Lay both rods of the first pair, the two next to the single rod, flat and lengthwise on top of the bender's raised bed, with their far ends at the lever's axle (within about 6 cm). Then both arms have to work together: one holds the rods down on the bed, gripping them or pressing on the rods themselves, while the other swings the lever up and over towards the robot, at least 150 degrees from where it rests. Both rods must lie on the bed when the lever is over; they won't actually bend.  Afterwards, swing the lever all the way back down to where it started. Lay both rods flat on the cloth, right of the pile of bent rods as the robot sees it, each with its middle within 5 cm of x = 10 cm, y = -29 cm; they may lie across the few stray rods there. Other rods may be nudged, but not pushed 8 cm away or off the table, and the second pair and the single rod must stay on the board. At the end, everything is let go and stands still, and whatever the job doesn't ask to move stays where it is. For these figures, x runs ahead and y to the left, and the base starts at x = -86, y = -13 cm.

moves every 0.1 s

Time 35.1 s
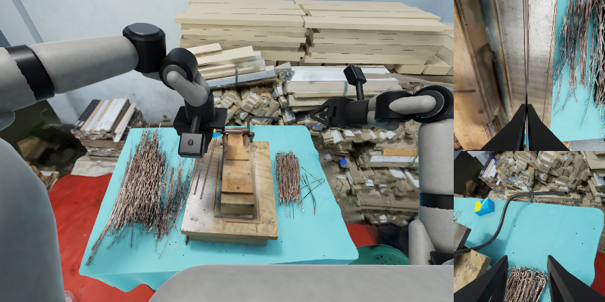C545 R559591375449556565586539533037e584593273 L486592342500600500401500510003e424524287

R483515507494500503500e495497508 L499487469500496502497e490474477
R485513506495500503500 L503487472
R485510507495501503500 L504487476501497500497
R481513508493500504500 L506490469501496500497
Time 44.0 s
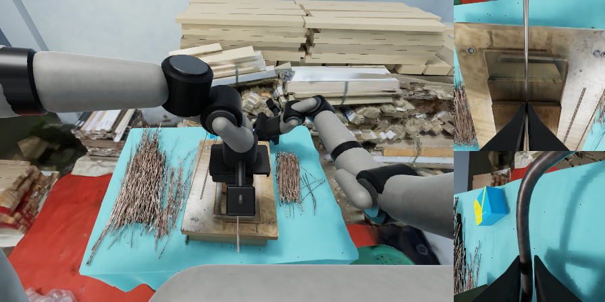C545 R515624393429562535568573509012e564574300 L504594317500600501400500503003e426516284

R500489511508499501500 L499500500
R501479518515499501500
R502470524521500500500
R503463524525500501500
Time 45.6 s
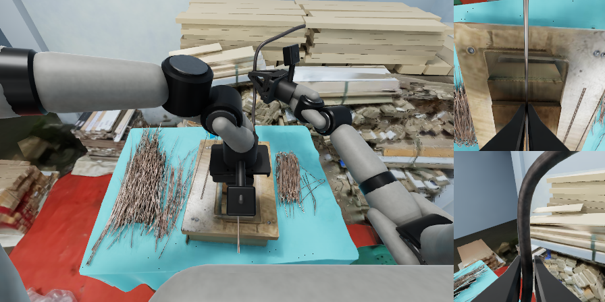C545 R516570399426489566566509575012e579587283 L504594317500600501400500503003e425516284

R500462473527497499500 L498502500
R499465469527497499500 L498502500
R500468467526498498500e500512484 L498502499
R500473464526498498500 L498502499
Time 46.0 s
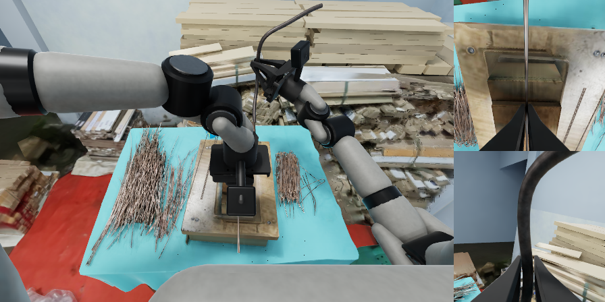C545 R516557388424468556564479574012e580591278 L504594317500600501400500503003e425516284

R499476462526498498500 L498502500
R500481461526499498500 L498502500
R500484459526499498500 L498502499
R500489458526499498500 L499502499
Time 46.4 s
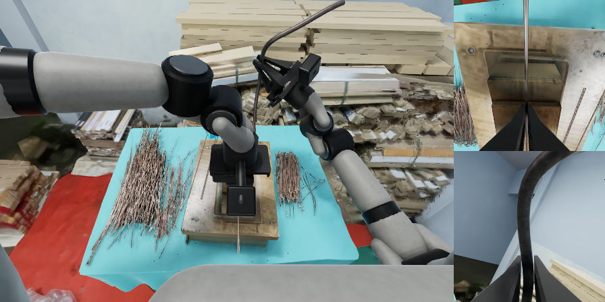C545 R515550372423451541563453562012e579595273 L504594317500600501400500503003e425516284

R500493458525499497500 L499502499
R500499458525500497500 L498502500
R501502459525500497500 L498502500
R501506460525500498500 L498502499
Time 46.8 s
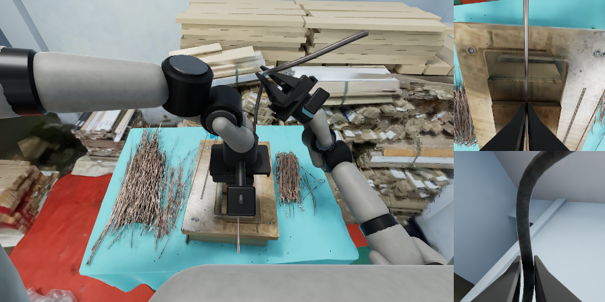C545 R515549355421443520560431541012e577598269 L504594317500600501400500503003e425516284

R501509462525501498500 L498502499
R501510468521501498500 L498502500
R501510475517501499500 L498502500
R502508483513502499500 L499502499
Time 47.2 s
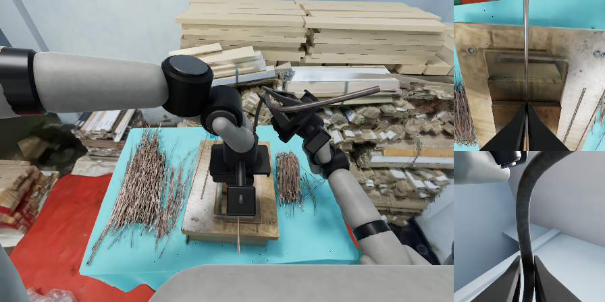C545 R514552342419441504558421520012e573600268 L504594317500600501400500503003e425516284

R501507489509502499500 L499501499
R501504495504501499500 L498501499
R501502499 L498501500
L498501500
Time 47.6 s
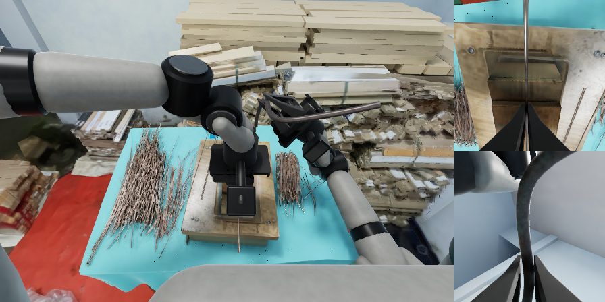C545 R514553340419441501558420515012e572601267 L504594317500600501400500503003e425516284

L498501499
L498501499
L499502500
L499502500
L498501499
R501498507496501500500 L498502499
R501495513491500501500 L498502500
R501491525484500501500 L498502500
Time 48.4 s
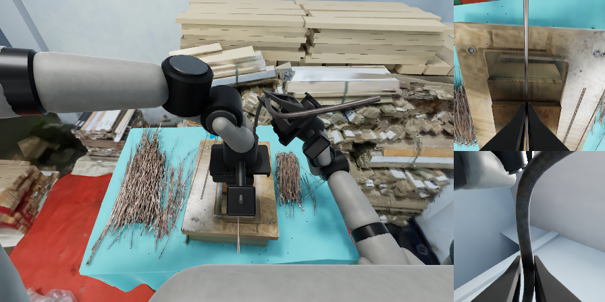C545 R514552342419441505559422521012e573600267 L504594317500600501400500503003e425516284

R500489532479500501500 L498502499
R500490540476500500500 L499502499
R500493543474500501500 L499502499
R500497544473500501500 L498502499
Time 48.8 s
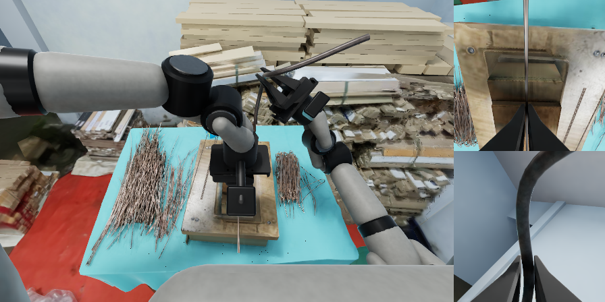C545 R515548358421444525561435545012e577598269 L504594317500600501400500503003e425516284

R500501543473500501500 L498502500
R500506543473499501500 L498502500
R499509543474500501500 L498502499
R499514541474500501500 L498502499
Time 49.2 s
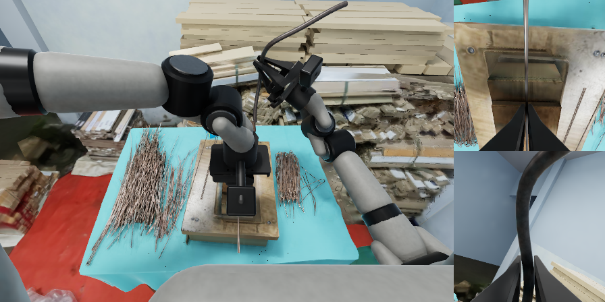C545 R515550375422454543562457566012e579595273 L504594317500600501400500503003e425516284

R500517541473501501500 L498502499
R500521539473501501500 L499502499
R500524537473501501500 L499502500
R500528534473502501500 L498502500
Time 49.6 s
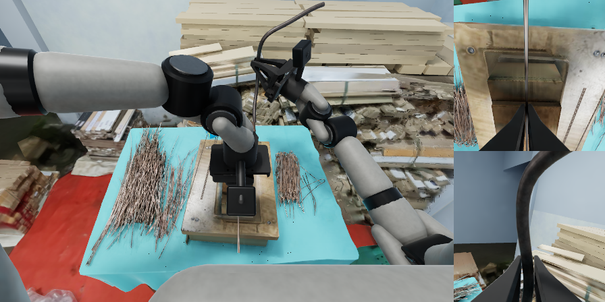C545 R516559390423472558563486577012e580591278 L504594317500600501400500503003e425516284

R499530532474502501500 L498502499
R499533529474502501500 L498502499
R499535526473502501500 L498502499
R498536520473502500500 L498502500
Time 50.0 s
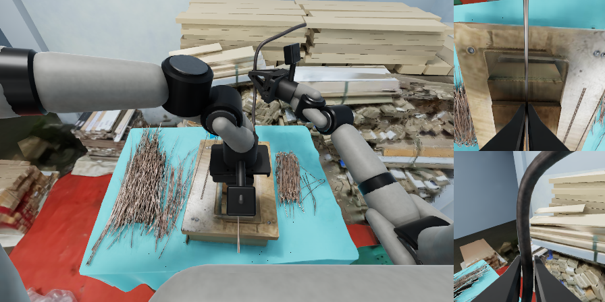C545 R516573401425494566565516575012e578587284 L504594317500600501400500503003e425516284

R497537517474501500500 L498502500
R497539512474501500500 L499502499
R497539509474501501500 L499501499
R497538504475501500500 L498501499
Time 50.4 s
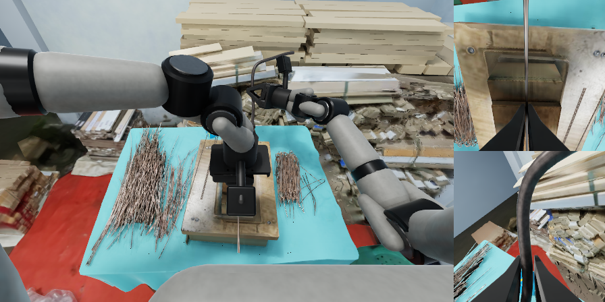C545 R516590405426519565566543562012e574583290 L504594317500600501400500503003e425516284

R497539501475501500500 L498501500
R497539497474501500500 L498501500
R497539494474502499500
R497536490475502499500 L499500499
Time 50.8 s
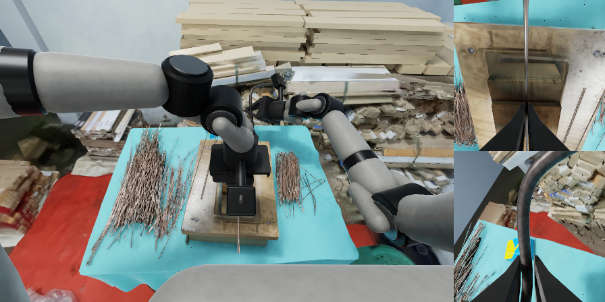C545 R516608403427541555566563540012e570579295 L504594317500600501400500503003e425516284

R497536486475501499500
R497531485478501499500 L498500500
R497525486481501498500
R498518488485501498500
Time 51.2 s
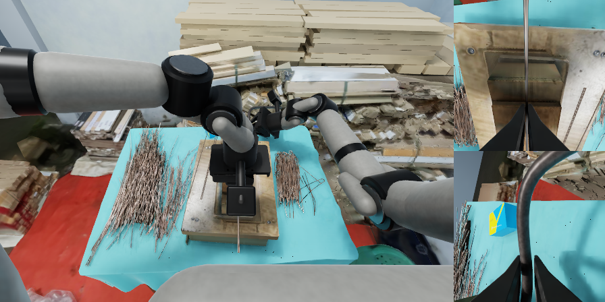C545 R515620397428556541567572518012e565576299 L504594317500600501400500503003e425516284

R499514490488501498500 L499501499
R499509493492500499500
R499508494494500499500
R500506495495500499500
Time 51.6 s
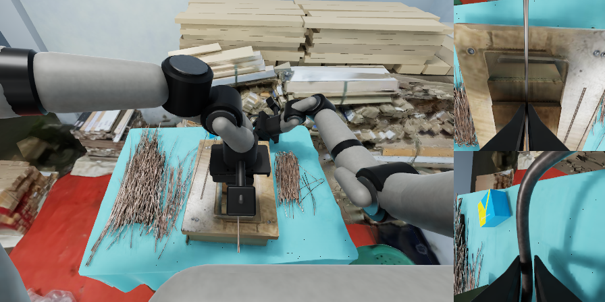C545 R515624394428561534567574510012e563573301 L504594317500600501400500503003e425516284

R500506495495500499500 L499502500
R500506495495500499500 L499502500
R500506494495500498500 L499502499
R500508493495500498500 L499501499
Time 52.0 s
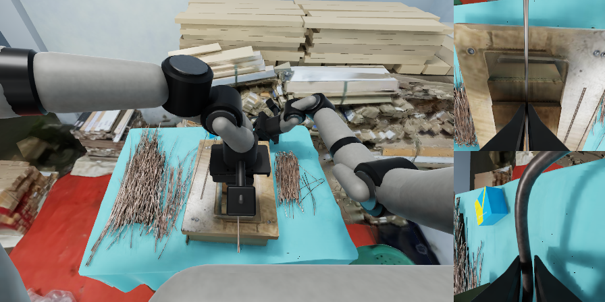C545 R515624393428562532567574506012e562572302 L504594317500600501400500503003e425516284

R501508493495500499500 L498501500
R500508493496499499500 L498501500
R501509493497499498500
R501508494497499498500
